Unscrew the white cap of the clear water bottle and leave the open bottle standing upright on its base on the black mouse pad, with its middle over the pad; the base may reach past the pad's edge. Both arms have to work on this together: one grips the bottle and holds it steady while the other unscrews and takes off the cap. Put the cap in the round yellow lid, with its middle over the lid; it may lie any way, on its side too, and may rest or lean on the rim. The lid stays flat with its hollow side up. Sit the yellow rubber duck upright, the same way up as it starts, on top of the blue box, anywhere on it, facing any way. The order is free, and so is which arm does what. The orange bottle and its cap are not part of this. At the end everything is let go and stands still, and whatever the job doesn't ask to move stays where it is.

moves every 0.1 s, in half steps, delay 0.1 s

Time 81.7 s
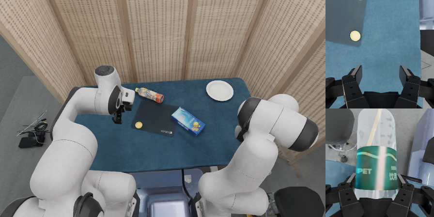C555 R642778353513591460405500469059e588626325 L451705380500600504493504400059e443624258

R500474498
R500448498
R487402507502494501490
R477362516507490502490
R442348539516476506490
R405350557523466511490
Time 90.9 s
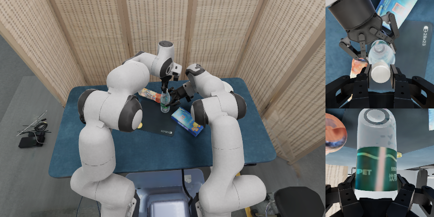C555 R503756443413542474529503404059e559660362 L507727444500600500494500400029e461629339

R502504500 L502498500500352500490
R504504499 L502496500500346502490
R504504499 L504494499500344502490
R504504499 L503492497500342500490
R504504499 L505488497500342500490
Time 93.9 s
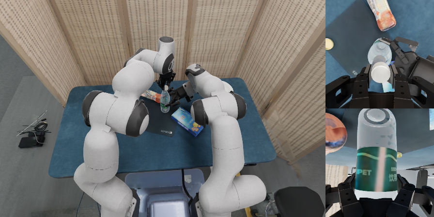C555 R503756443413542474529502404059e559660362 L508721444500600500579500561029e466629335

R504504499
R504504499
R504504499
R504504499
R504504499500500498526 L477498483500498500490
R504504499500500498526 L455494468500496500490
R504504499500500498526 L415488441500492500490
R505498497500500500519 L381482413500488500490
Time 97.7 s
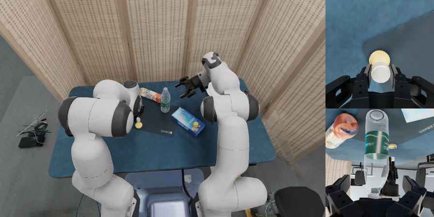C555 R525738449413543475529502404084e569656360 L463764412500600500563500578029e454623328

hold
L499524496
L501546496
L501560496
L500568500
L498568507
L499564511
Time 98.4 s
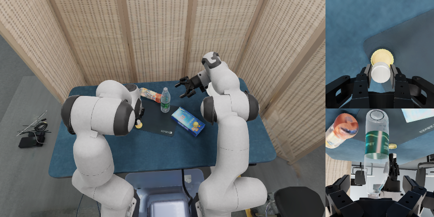C555 R525738449413543475529502404084e569656360 L463770410501600500562500578029e455624331

L497548513
L500534515
L500522516
L501514518
L501512518
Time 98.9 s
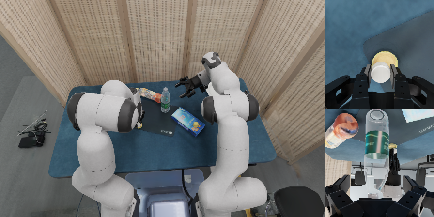C555 R525738449413543475529502404084e569656360 L463775409501600499562500578029e457626335

L501514518
L500514516
L501512510
L500510506
L500504502
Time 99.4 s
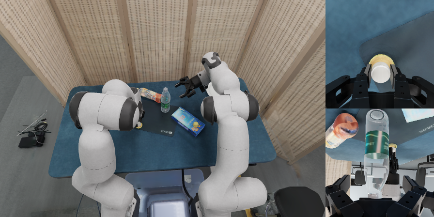C555 R525738449413543475529502404084e569656360 L463776412500600500563500578029e457627336

hold
L500496498
L500494498
L500496498
L500496498
L500496498
L500496498
L501496498
L501496498
L501494498500500500531
L501494498500500500531
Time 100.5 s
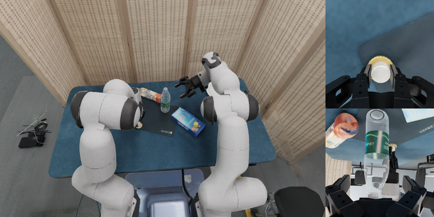C555 R525738449413543475529502404084e569656360 L463777412500600500563500578029e458628337

L501496498500500500530
L501498496500500500522
L499472496500500500513
L499444494
L498406492
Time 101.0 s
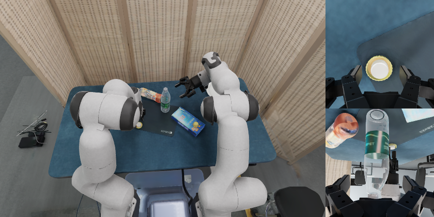C555 R525738449413543475529502404084e569656360 L463775413501600501563499578060e456626334

L497378488
L496382484
L497400480
L497440478
L494474477495498505500
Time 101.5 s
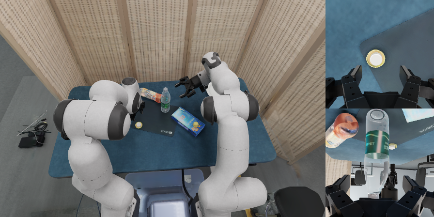C555 R525738449413542475529502404084e569656360 L463755414502600502564497577060e452620324

L495496479495498505500
L494506483493496506500
L494506485495496505500
L495504489495496505500
L496502491497498505500
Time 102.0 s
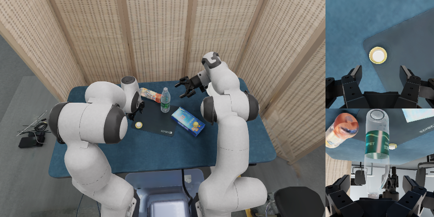C555 R525738449413542475529502404084e569656360 L463755412501600501563498578060e450619321

L497502495
hold
hold
hold
hold
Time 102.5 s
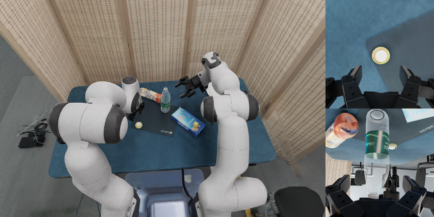C555 R525738449413542475529502404084e569656360 L462755412500600500562500578060e451619321

hold
hold
hold
hold
hold
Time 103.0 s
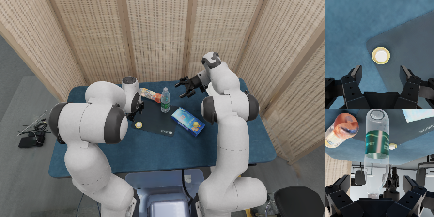C555 R525738449413542475529502404084e569656360 L462755412500600500562500578060e451619321

hold
hold
hold
hold
hold
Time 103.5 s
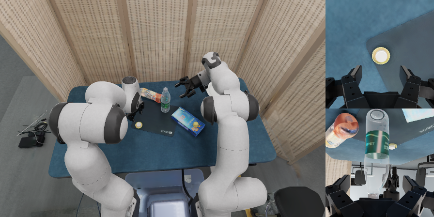C555 R525738449413542475529502404084e569656360 L462755412500600500562500578060e451619321

done
